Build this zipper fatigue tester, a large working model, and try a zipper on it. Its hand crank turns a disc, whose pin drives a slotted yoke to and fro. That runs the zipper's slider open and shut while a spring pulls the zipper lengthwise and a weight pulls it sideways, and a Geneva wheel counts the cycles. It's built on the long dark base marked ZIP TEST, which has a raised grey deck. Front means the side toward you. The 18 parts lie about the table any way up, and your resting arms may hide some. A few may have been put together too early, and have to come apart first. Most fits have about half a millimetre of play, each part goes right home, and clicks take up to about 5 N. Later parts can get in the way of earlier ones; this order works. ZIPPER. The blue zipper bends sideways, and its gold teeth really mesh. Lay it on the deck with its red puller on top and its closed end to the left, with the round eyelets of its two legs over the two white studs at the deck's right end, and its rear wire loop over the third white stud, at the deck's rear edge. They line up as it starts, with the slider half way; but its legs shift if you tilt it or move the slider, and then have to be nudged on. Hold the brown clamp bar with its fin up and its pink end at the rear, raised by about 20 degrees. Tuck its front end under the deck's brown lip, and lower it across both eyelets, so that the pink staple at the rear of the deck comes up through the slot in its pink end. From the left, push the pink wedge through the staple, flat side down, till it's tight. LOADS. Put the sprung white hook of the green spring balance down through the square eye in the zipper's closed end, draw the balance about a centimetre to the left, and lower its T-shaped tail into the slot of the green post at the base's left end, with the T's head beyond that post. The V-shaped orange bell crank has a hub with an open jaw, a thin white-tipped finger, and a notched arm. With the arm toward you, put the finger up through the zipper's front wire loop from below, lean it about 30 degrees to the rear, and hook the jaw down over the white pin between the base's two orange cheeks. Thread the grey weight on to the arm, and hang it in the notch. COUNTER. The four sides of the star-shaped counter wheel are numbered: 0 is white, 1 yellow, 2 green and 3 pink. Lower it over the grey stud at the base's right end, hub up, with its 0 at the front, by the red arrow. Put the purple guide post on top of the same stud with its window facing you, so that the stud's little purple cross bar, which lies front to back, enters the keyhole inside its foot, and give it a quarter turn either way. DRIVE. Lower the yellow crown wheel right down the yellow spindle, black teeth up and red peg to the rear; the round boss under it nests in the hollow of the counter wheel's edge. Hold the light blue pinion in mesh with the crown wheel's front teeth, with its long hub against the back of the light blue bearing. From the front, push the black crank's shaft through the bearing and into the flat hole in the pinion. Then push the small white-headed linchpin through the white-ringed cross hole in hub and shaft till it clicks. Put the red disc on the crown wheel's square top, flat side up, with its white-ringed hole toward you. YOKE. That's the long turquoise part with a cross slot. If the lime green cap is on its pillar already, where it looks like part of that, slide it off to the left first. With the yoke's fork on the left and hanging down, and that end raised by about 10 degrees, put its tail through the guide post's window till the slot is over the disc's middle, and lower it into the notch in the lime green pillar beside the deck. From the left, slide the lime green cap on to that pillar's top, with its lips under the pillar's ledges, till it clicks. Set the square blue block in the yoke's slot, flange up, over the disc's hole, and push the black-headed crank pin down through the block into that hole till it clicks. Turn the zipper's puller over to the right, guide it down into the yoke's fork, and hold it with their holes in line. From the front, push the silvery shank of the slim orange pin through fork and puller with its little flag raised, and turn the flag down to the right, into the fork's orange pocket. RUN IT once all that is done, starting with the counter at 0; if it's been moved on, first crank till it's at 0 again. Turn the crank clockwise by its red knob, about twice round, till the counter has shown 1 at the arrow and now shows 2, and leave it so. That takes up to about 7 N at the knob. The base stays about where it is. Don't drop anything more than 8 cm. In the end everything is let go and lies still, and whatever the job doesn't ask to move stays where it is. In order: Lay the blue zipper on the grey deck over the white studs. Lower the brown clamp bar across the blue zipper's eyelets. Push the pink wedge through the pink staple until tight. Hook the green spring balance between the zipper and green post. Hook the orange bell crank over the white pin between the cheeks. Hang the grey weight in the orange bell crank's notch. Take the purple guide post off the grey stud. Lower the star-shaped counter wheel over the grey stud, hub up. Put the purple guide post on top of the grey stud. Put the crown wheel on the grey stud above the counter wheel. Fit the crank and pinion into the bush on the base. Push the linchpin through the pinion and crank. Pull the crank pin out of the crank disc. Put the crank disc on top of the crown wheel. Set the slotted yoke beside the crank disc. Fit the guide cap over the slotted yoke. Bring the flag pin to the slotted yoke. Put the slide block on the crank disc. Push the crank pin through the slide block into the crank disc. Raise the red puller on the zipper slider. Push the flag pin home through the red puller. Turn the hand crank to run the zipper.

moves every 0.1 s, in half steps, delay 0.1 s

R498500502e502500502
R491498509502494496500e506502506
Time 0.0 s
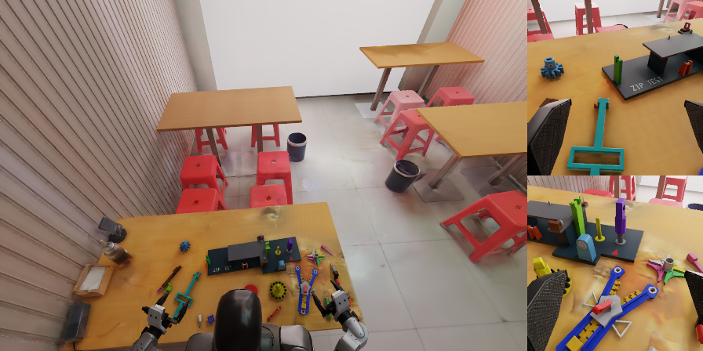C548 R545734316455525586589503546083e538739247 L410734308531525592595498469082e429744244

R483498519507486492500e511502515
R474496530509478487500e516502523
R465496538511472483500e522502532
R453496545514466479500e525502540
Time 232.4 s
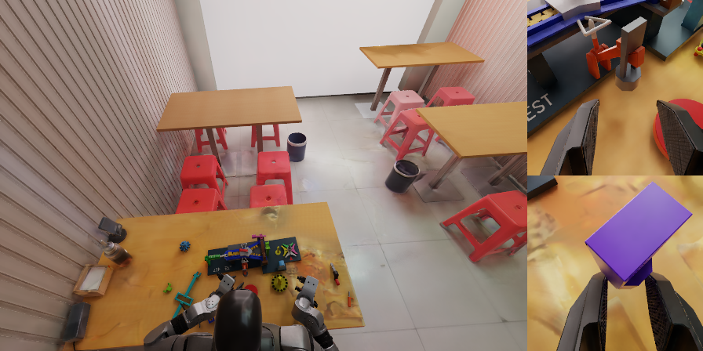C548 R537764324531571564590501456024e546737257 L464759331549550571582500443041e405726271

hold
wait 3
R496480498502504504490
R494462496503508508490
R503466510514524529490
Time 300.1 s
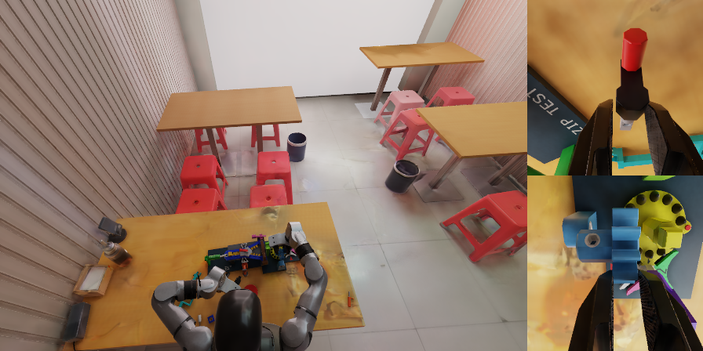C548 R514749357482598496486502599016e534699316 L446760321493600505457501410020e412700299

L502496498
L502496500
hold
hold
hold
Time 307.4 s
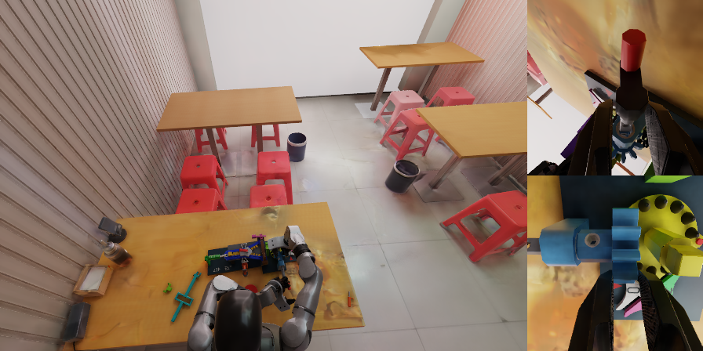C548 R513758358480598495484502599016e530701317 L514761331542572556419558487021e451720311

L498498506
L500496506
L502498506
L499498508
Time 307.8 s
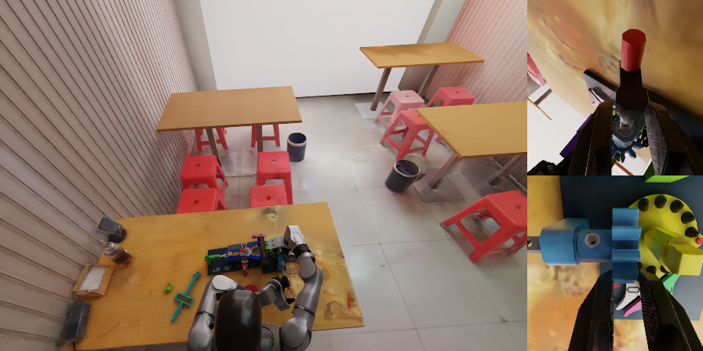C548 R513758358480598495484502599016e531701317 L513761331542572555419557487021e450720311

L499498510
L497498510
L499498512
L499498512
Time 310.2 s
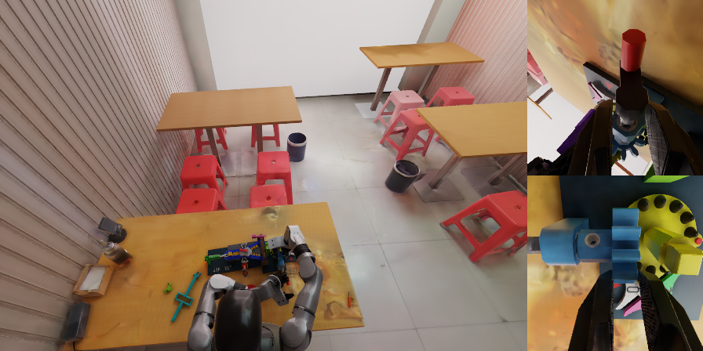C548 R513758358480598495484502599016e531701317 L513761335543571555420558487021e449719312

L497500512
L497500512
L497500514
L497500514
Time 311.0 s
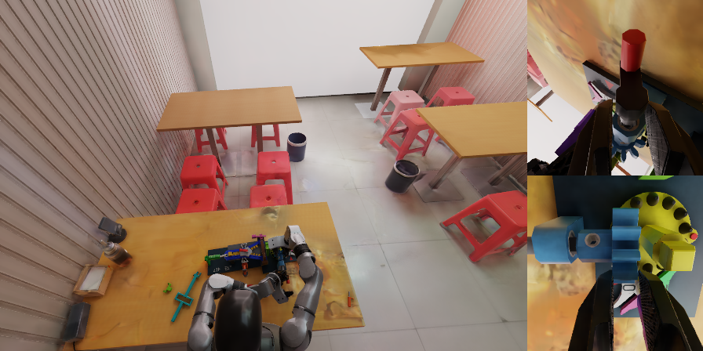C548 R513758359480598497485500599016e531701317 L513761337544572554420558488021e448719312

R498500496
R498500496
R498500496
R498500496 L500500502
R498500496 L500500498
L500500496500500500490
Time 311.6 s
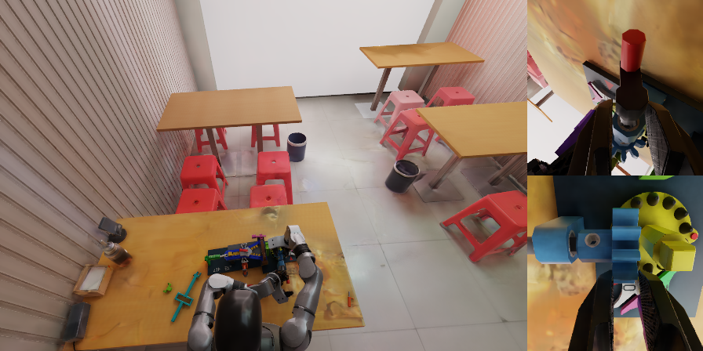C548 R513758359480598497485500599016e531701317 L513761337544572554420558487021e448719312

L502502494
L502502496
hold
hold
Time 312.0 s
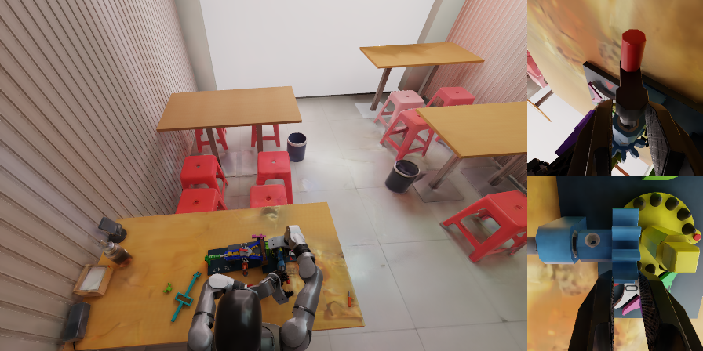C548 R513758358480598496485501599016e531701317 L513761336544572554420558487021e448719312

hold
L498500500
L496498500502500498490
L498498498
hold
R498500504 L498498504
R498500504 L498498506
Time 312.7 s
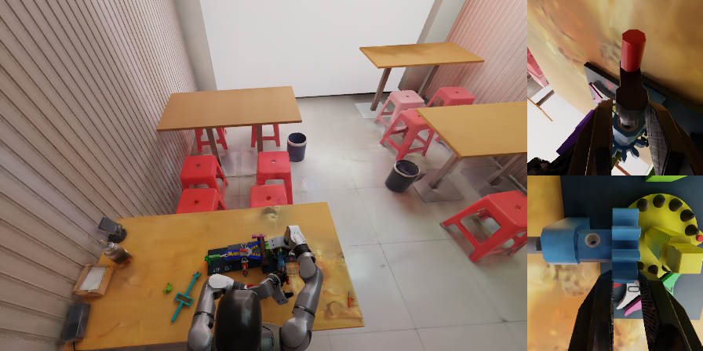C548 R513758358480598495484502599016e531701317 L513761336544572554420559488021e448719312

L498498506
L499498508
L499498508
L499498508
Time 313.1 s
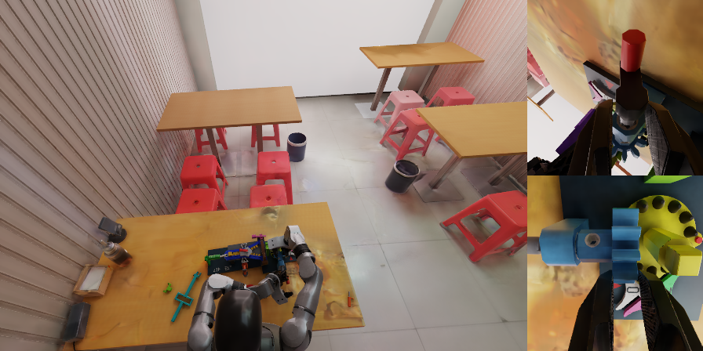C548 R513758358480598495484502599016e531701317 L512761336544571554420559488021e447719312

L500498506
L499498508
L499498508
L499498508
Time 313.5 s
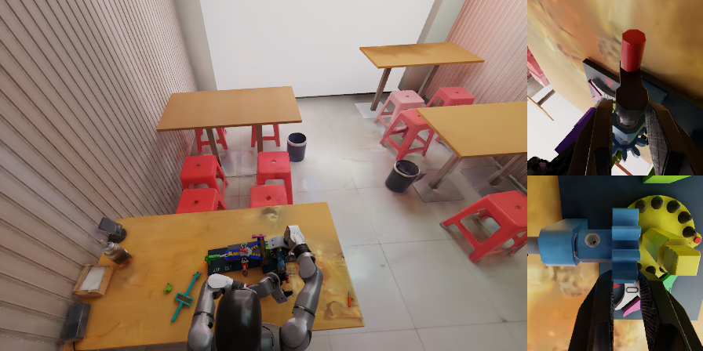C548 R513758358480598495484501599016e530701317 L512761337544571554420559488021e447719312

L499498508
L499498508
L499498508
L501500508
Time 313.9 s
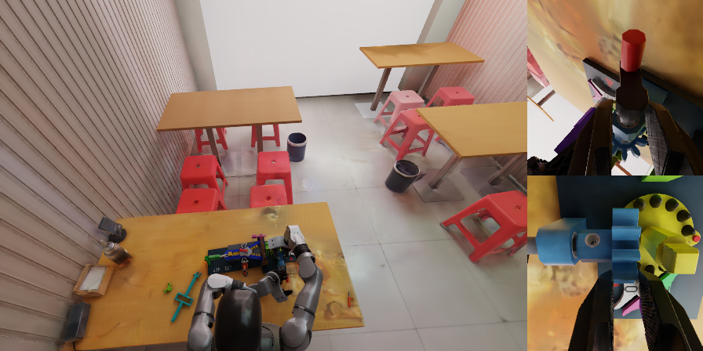C548 R513758359480598496485501599016e530701317 L512761338545571554420559488021e447719312

L502498506
L502498504
L502498504
L504498502
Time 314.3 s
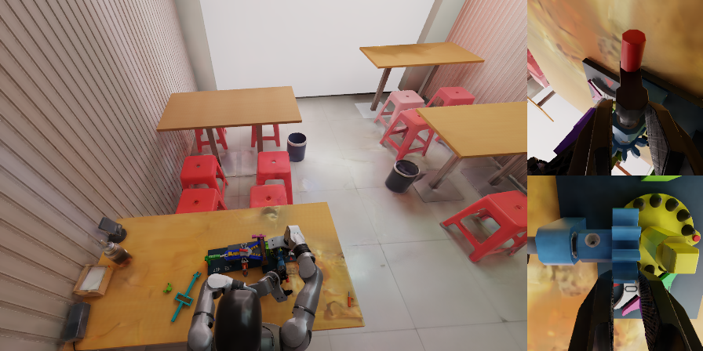C548 R513758358480598496485501599016e530701317 L512761338545572554420559488021e447719312

L504496502
L502496504
L502496504
L502496504
R500500500500500498514 L500496504500496500490
R500500500500500498506 L500496504498496500490
R502502500 L498496506
R508504499 L498498504
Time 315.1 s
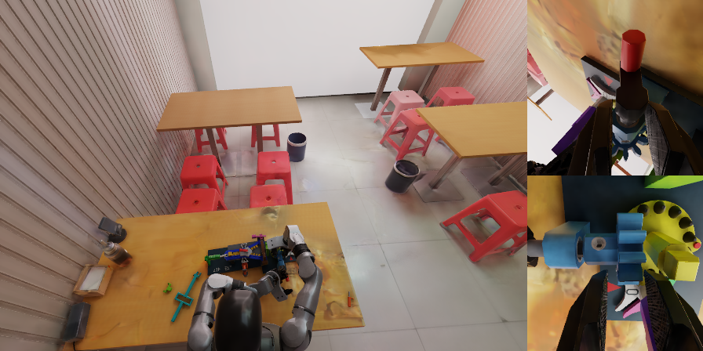C548 R512757358480598495483502599023e530700317 L512761339544572554420559487021e447719312

R508504495 L497498508
R508504495 L497498512
R508506497 L497498510
R508506499 L497496512
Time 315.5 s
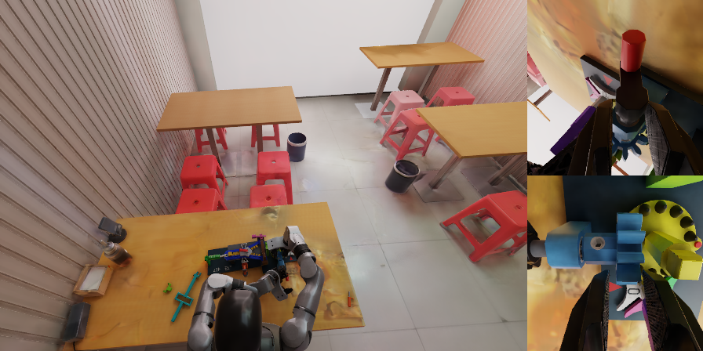C548 R512757357480598495483501599022e532700317 L512761339543572554420558486021e447719312

R508506501 L495496514
R508506501 L495496512
R508504499 L495496514
R508504499 L495496516
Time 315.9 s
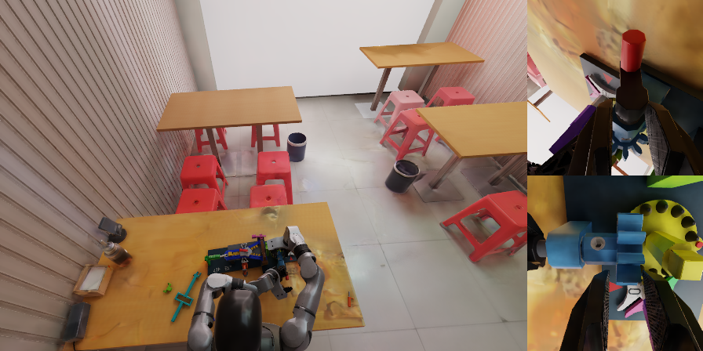C548 R512757357480598496483501599022e532700317 L512761340544572553420558487021e447718312

R506504498 L495496516
L495496516
L495496518
L495496516502496500490
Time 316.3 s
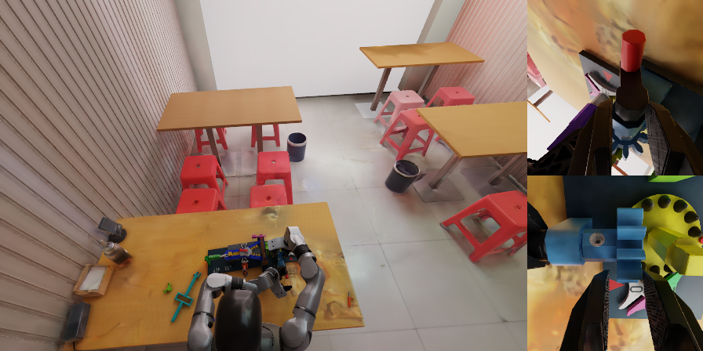C548 R513758357481598496484501599022e532700316 L512761342544573553420558487021e447718312

L495496516
L495496518
L495494514
L497494512
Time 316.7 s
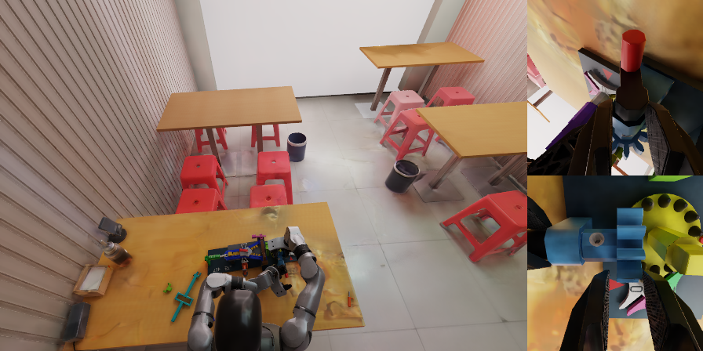C548 R513758357481598496484501599022e532700316 L512761343544573553420558487021e447718312

L497494512
L497494512
L497494512
L497494512504496498490
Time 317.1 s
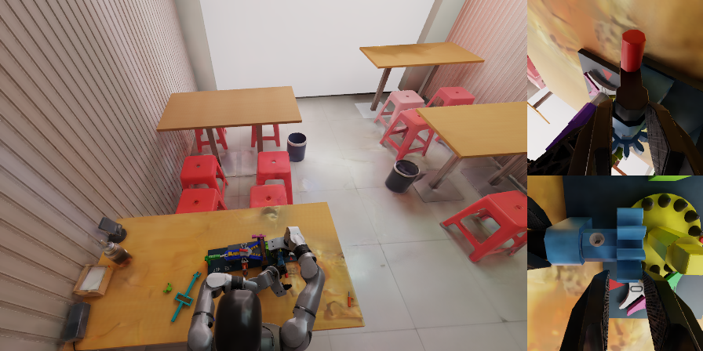C548 R513758357481598496485501599022e532700316 L512761343544573552419558487021e447717312

R500500498 L497494512504496498490
R500500496 L497494512504496496490
R498500494 L497494512
R498500496 L497494512
R498500496 L497494512
R500500496 L497494512
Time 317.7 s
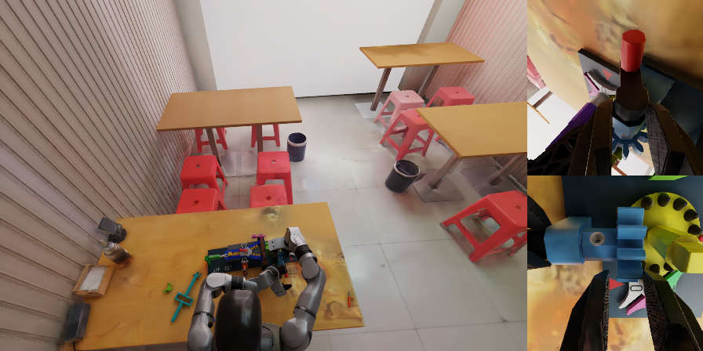C548 R513758357481598497485500599022e533699316 L512761343544573552419558487021e447718312

R498500496 L497494512
R498500496 L497494512
R498500496 L495494512
R498500496 L497494512
L497494512
R500500500 L498500506502498500490
R500498504502500500500 L502504498498500500490
hold
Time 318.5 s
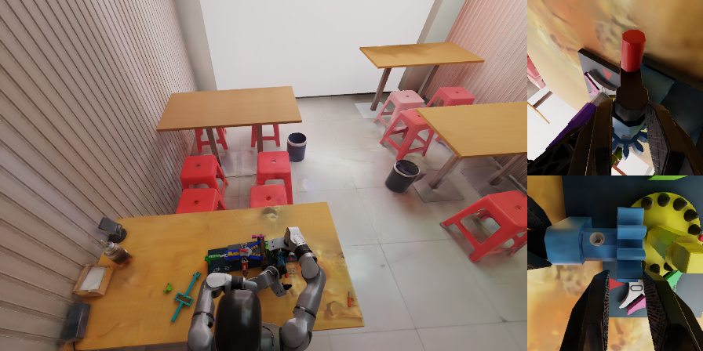C548 R513758357481598497485500599022e533699316 L512761343544573552419558487021e447718312

hold
R500498502502500500506 L500502500500500500519
R500498502502500500506 L498502502500500500519
L500502500500500500512
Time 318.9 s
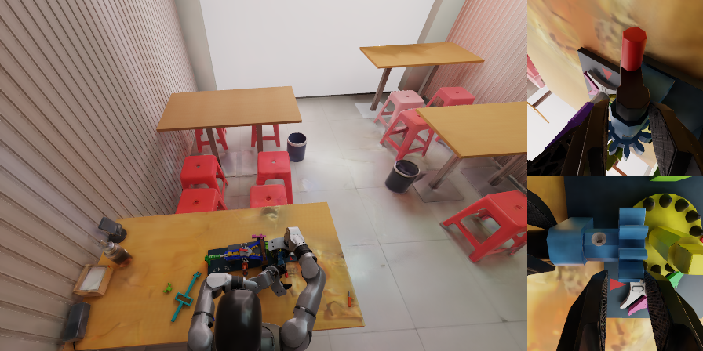C548 R513758357481598496484501599025e533699316 L511761343543573553420558486032e447718312

R500498506 L500502498
R500498506 L498504498
R500498504 L500504496
R502492504 L496496494
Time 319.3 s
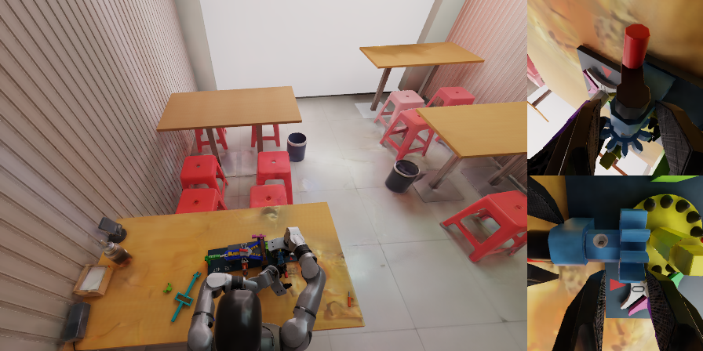C548 R513758357481598496484501599027e533699316 L511761344543573553420558486038e447717312

R502484502 L493490489
R506468502 L485478481
R510458501 L482466479
R510458499 L484460479
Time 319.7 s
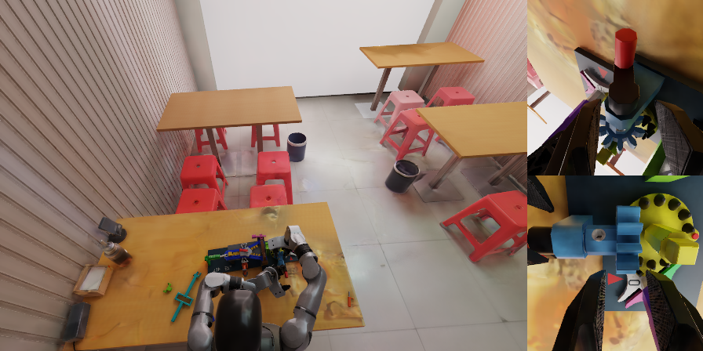C548 R514754357481598497484500599027e533697316 L509760341543574552419557485038e445717313

R508462499 L486462479
R504476498 L493474487
R502490500 L498484496
L502492502
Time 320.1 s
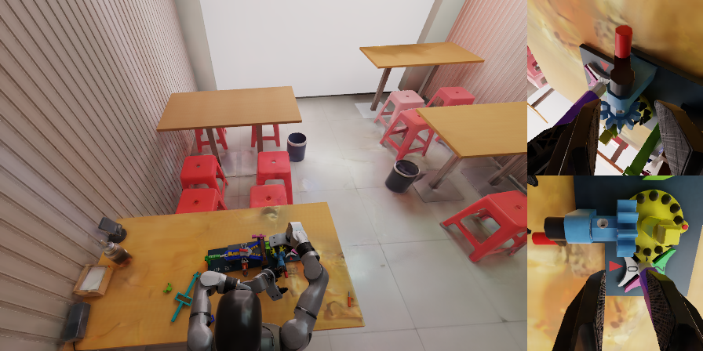C548 R515748357481598497484500599027e534694315 L507755338543574552419557485038e442715313

L502492502
L500492502
L502494502
L500496502
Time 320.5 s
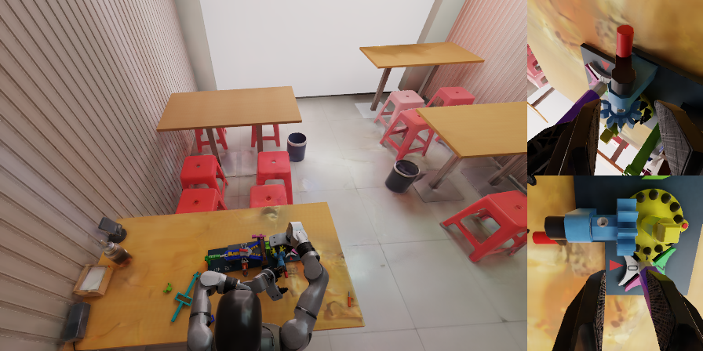C548 R515748357481598497484500599027e534694315 L507755338543574552419557486038e442715313

L500496504
hold
hold
hold
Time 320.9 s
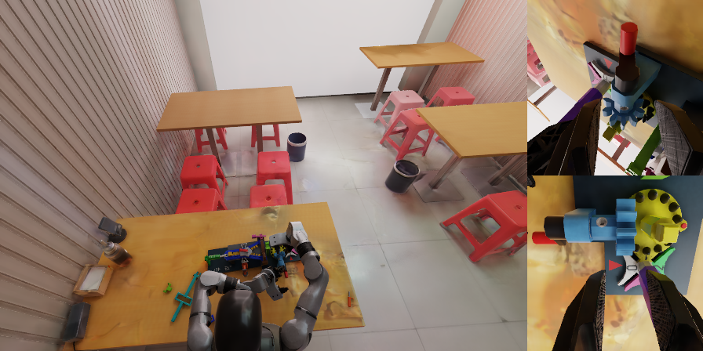C548 R515748357481598497485500599027e534694315 L507754338543573553420558486038e441714313

hold
L473504488490502503500
L446508476479504507500
L413514453465508511500
L399518434455514513500
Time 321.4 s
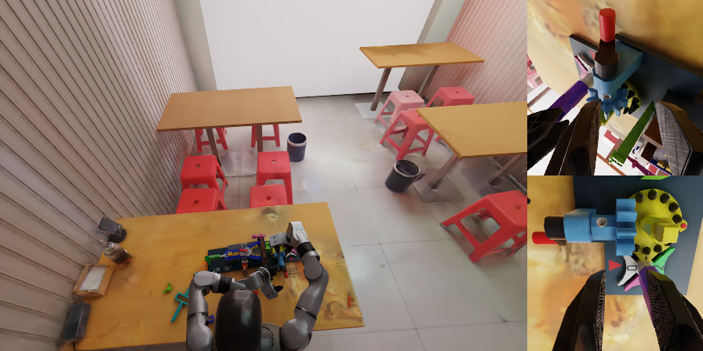C548 R515748357481598497485500599027e534694315 L500754338541577549418554482038e435713312

L391516428451514512500
L397516422451516510500
L407514425453516509500
L411514429455516509500e443464452
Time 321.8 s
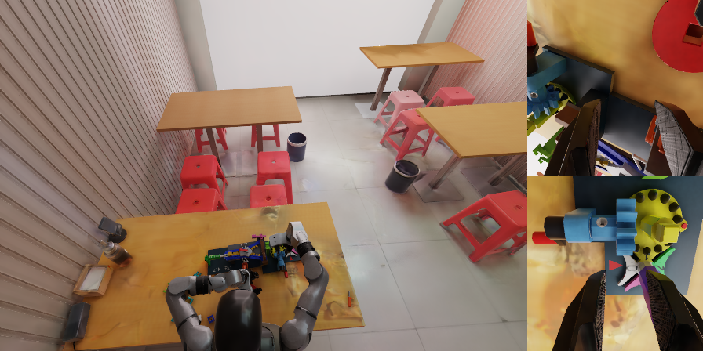C548 R515748357481598497485500599027e534694315 L478757329535590526413541474038e418707305

L415512436455514507500e457468457
L412514437455512509500
L410516439455510509500
L410514439457510509500
